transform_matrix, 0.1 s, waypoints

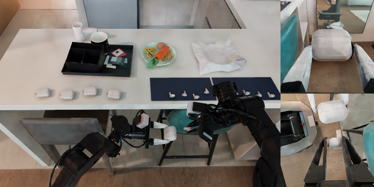R 341 -170 121, 12 58 -80, 98 -21 0, 23. L 357 -94 51, -3 -100 5, -100 4 5, 59. Camera 1 2 749, 62 1 -79, 4 -100 1
right matrix: 0.168 0.978 0.121 0.341 0.787 -0.207 0.581 -0.170 0.593 -0.003 -0.805 0.121; gripper: 0.023
left matrix: 0.056 -0.998 -0.033 0.357 0.044 0.036 -0.998 -0.094 0.997 0.054 0.046 0.051; gripper: 0.059

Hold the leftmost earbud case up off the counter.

right matrix: 0.171 0.978 0.120 0.337 0.789 -0.209 0.578 -0.169 0.591 -0.004 -0.807 0.119; gripper: 0.000
left matrix: 0.035 -0.994 -0.107 0.348 0.070 0.109 -0.992 -0.114 0.997 0.027 0.074 0.052; gripper: 0.019
